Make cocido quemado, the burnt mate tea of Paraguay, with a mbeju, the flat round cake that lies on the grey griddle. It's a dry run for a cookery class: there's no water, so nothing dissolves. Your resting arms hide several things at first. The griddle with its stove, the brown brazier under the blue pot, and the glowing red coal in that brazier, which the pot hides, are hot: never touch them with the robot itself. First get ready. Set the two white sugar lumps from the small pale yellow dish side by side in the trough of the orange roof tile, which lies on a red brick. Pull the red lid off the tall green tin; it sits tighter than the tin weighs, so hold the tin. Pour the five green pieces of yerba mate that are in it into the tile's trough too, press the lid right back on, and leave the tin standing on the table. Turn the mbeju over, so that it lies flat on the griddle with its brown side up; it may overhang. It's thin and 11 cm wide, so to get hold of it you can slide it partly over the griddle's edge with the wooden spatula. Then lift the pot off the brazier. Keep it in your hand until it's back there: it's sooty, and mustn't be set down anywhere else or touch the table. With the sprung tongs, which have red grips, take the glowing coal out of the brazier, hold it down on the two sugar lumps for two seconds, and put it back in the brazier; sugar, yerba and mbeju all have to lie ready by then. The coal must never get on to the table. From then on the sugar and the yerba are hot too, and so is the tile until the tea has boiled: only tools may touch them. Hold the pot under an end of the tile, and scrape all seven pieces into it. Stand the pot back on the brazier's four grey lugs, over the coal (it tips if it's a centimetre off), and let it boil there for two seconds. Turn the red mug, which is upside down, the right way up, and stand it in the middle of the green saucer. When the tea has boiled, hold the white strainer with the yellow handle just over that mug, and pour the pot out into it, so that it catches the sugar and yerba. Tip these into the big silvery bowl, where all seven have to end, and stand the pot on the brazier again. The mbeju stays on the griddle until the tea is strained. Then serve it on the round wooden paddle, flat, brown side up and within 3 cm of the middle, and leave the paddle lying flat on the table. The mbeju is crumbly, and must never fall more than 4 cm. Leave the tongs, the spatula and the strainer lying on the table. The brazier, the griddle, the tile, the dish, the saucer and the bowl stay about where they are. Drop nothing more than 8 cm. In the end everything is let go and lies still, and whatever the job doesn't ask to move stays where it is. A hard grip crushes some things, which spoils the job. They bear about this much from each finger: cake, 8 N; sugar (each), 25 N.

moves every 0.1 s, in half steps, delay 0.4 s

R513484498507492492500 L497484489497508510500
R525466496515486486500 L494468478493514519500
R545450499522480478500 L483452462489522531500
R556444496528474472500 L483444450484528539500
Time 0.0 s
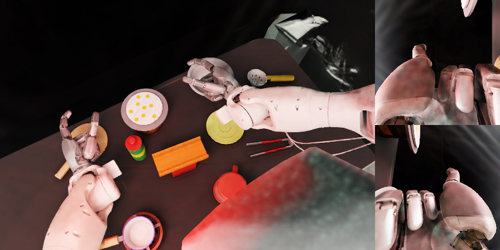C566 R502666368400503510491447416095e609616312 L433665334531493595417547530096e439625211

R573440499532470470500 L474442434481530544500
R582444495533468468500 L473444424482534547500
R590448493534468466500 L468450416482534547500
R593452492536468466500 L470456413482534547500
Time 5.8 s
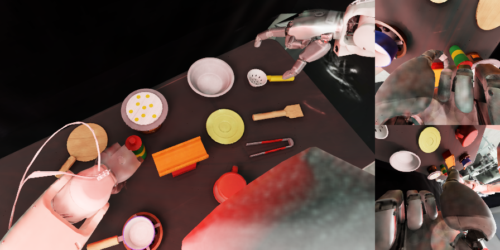C566 R558636360454586479557510418095e648588293 L464676299481598511548500588015e428592210

L551498521500540500500
L523502511500520500500e522486534
L508500502e510484515
hold
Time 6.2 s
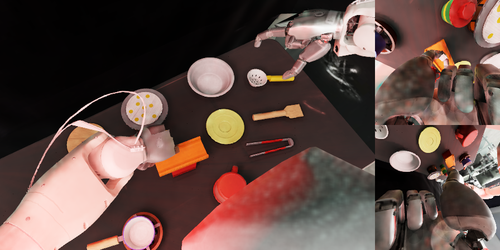C566 R558636360454586479557510418095e648588293 L486672308487597519582500557015e435586229

hold
hold
hold
L501512498
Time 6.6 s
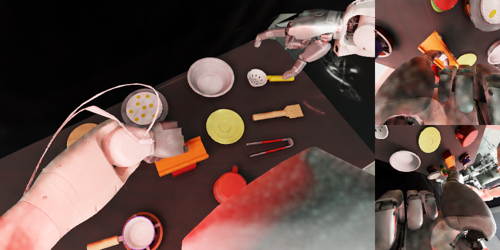C566 R558636360454586479557510418095e648588293 L490672310490597520589500546015e439584235

L502522497
L502530497e514488520
L501532498e520484526
L500516500499500502512
L502504501499500502512
L500500500500500500507
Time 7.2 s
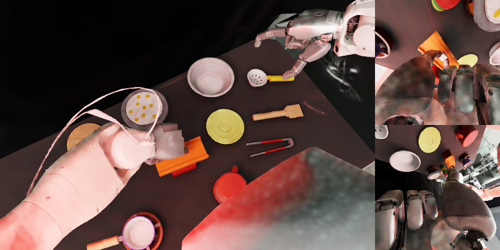C566 R558636360454586479557510418095e648588293 L490675309490597520589500546015e440585236

hold
hold
hold
hold
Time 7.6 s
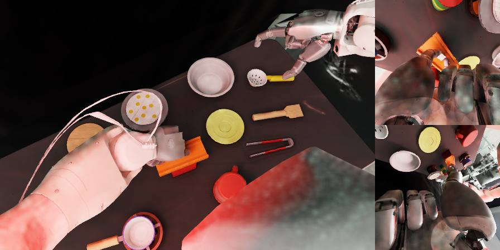C566 R558636360454586479557510418095e648588293 L491678309490597520589500546024e442583238

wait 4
L497478501500498500500
L494456499500496500500
L468466488499472497500
L444484476499452495500e469474447
L415500466500440493500e462484431
L401510460500434493500
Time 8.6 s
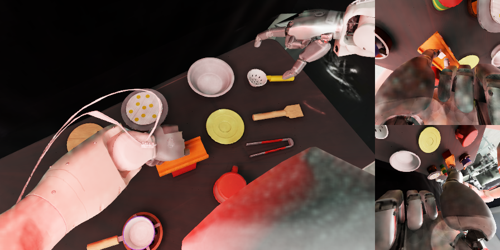C566 R558636360454586479557510418095e648588293 L490675309490598520588500547025e441582236

L388522453497432494505
L385528451495434492505
L386534449495436492500
L386536449496438495500
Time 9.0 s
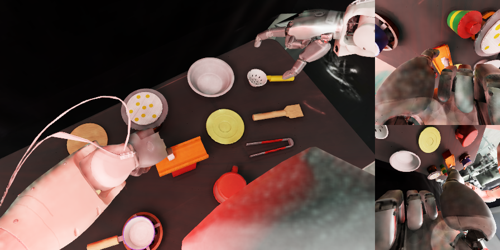C566 R558636360454586479557510418095e648588293 L477672304488598515566496575025e434578225

L386536449496438495500
L388538450496436495500
L399534454495436497500
L410530459497440498500
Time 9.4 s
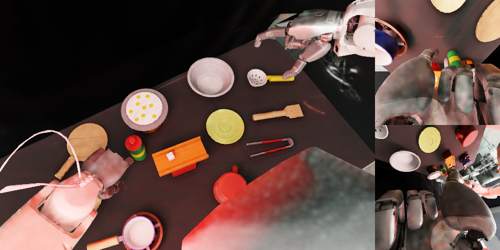C566 R558636360454586479557510418095e648588293 L453679294488599507523496597029e428581208

L434522470498452499500
L455516478496464500500
L478506490497482501500
L495502497
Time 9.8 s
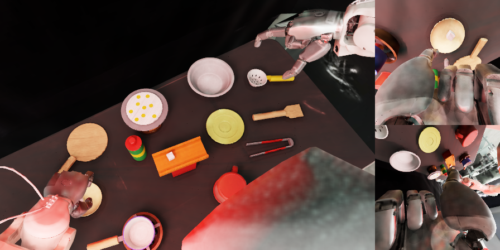C566 R558636360454586479557510418095e648588293 L431686284489599498476499597029e426586198

hold
hold
hold
L501518503
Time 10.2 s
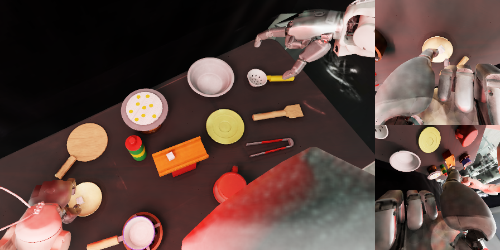C566 R558636360454586479557510418095e648588293 L423688280490599495456501590029e426587196

L503538506500496500500
L505544503
L504540500
L503522499500500500484
L502506501500500500484
L500500500500500500494
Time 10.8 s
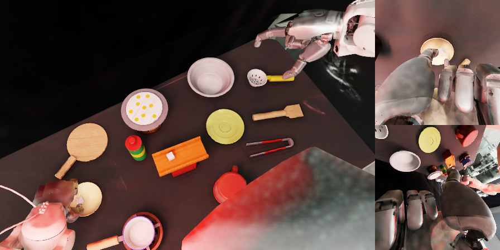C566 R558636360454586479557510418095e648588293 L423693281490599495455500589029e426589199

hold
hold
hold
hold
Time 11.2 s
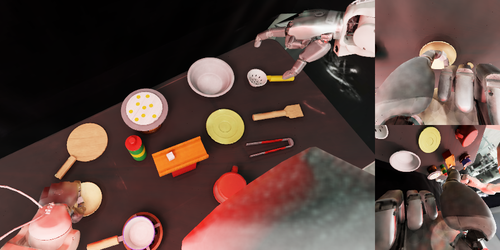C566 R558636360454586479557510418095e648588293 L423697281490599495455500589015e427591201

L502478501500502500500
L506456501501506498500
L531456511501526498500
L556466519501546498500
L583466528501560498500
L600462536501566498500
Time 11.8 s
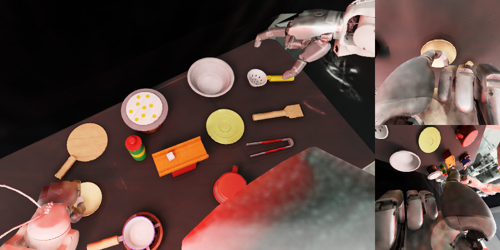C566 R558636360454586479557510418095e648588293 L424694281490599495456500590015e427590200

L609460539501564498500
L614458539503564499500
L616460540502564501500
L616462543502562501500
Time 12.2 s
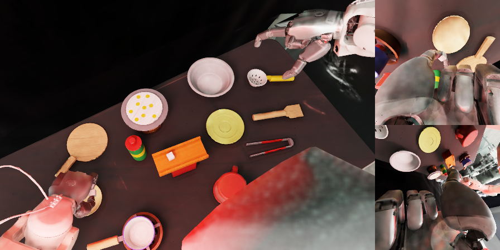C566 R558636360454586479557510418095e648588293 L438686286491600499491500600015e427585201

L617468541502564501500
L616472540501566503500
L602480535499564502500
L591486530499562502500
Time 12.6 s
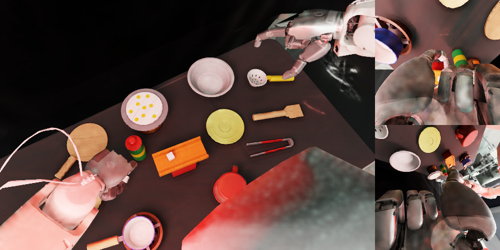C566 R558636360454586479557510418095e648588293 L462678294492600504538499593015e429581213

L567496523501550503500
L548500517501538503500
L524502507499518502500
L508502502e511490513
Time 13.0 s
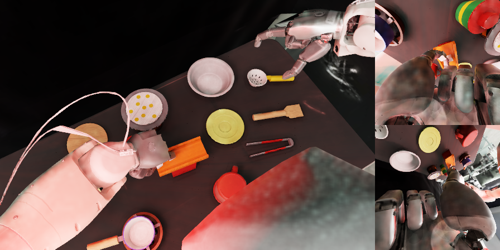C566 R558636360454586479557510418095e648588293 L485672302494599508576499565015e436578229

Le508490507
hold
hold
hold
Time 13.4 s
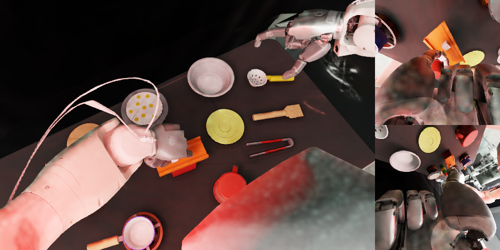C566 R558636360454586479557510418095e648588293 L493672305494599509588501547015e442579238

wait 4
L499510497
L499524495502502501500
L499532495
L499532497e513504517
L501518498500500500512e512496514
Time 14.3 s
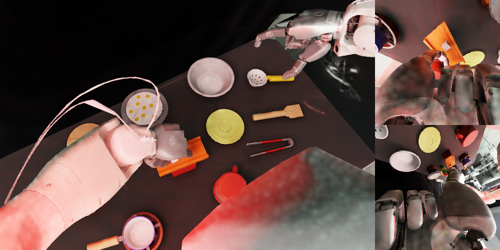C566 R558636360454586479557510418095e648588293 L493673305494599509588501547015e443578239

L502504501500500500512
L500500500501500498507
hold
hold
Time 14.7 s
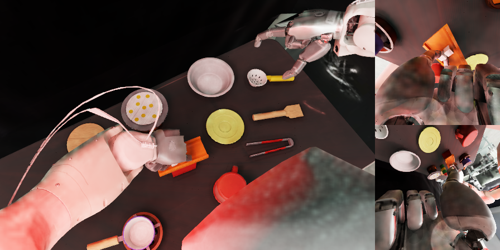C566 R558636360454586479557510418095e648588293 L493678304494599510589501546017e444579241

hold
hold
hold
hold
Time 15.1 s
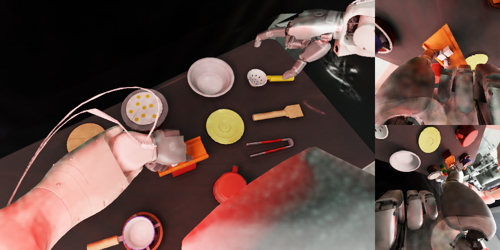C566 R558636360454586479557510418095e647588293 L493678305495599511589500546025e444579240

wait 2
R474504489502494501500 L498478496
R450506478503486499500 L494454494499496497500
R420510462504478500488 L468450472499478486511
R399512454503474502488 L445458447497462473511e444474409
R386514449504474500488 L422472447495450465516e443492397
R379512445505476499493 L413482455494446459512
R377512444505478499489 L412496469492446458515
R377512444504480498493 L413504481491446460510
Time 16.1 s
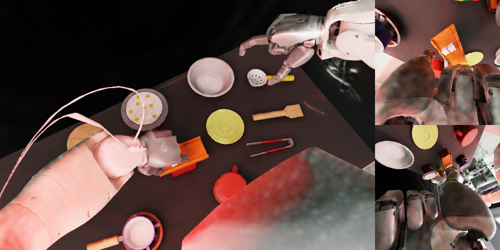C566 R546637354456587476566513426086e643587298 L489670300501600509583494555032e439575232

R377514444504484498489 L421514495489446459513
R376516443504486498493 L430522505488448458510
R377520444503488495489 L443528518487448460510
R377524444504490493492 L454530526488448461507
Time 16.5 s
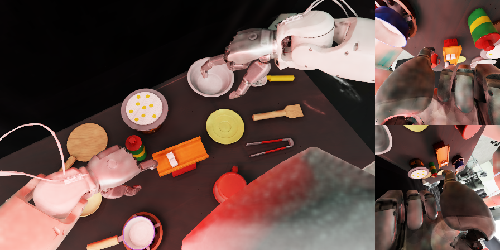C566 R521640343461588472577515438069e629586309 L471668292527596510551477583052e429578213

R380532443502492492490 L467536536487448460500
R381538442502496489494 L476540544484448460500
R393550449501500487500 L493542552485452463500
R405560453501504487500 L502540555488454465500
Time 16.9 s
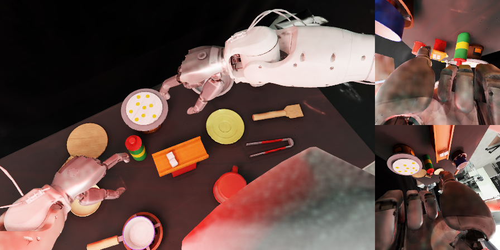C566 R495643332466590472583514446052e608587318 L457672294550585518506476597066e427588206

R434560466499506486500 L508534546488464472500
R459556476498508487500 L506526536492472479500
R481532489500506493500 L505512519495486488500e505522503
R494508494 L502504504
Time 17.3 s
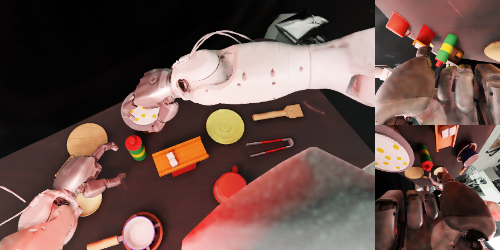C566 R471653322474593473584508446043e585590320 L453680305563570532464490593068e429598210

hold
hold
hold
hold
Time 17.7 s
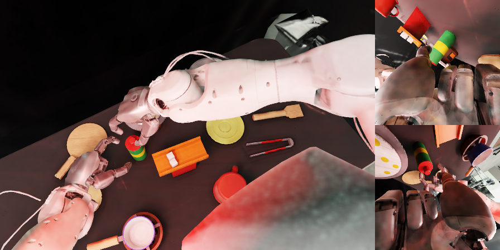C566 R464661318480594473582501443043e574594318 L454684311566564539449500586068e431604213

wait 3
R498516499
R497530501
R498538499
R500540500
R501534498
R501526498
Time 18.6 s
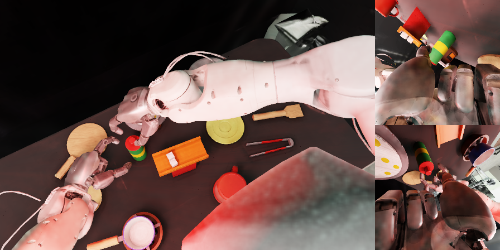C566 R463663318480594473582501443043e573595318 L454684311566564539449501586068e431604212

R500514500500498500460
R500504500500498500460
R500500500500500500487
R500500500500500500487
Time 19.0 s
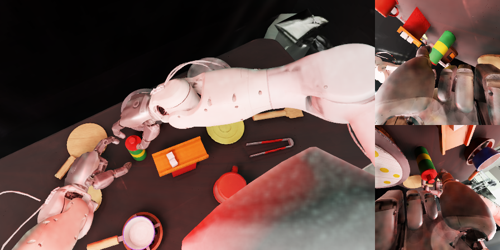C566 R463670318480594473582501443043e571598317 L454684311566564539449501586068e431604212

R500500500502500501487
hold
hold
L513510510
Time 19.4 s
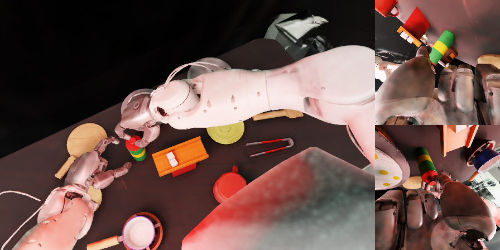C566 R463672318480594473582501443016e571599317 L454684311566564539449501586068e431604212

L526522520
L535530523
L535532523
L531528518
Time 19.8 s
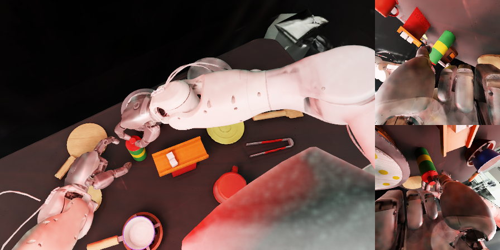C566 R463672318480594473582502443016e571599317 L454685311566564539449501586068e431605213

L526522515e514526511
L514512508502498501460e508518502
L503504502500500500460
L499500502500500500460
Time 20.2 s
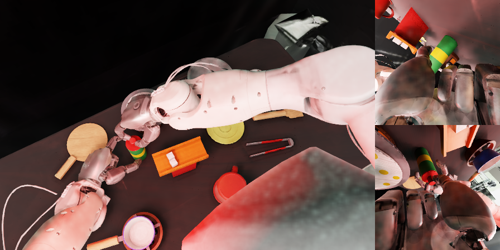C566 R463672318480594473582502443016e571599317 L461691315566564539449501586068e434609218

L500500500500500500460
L500500500500500500460
L500500500500500500460
hold
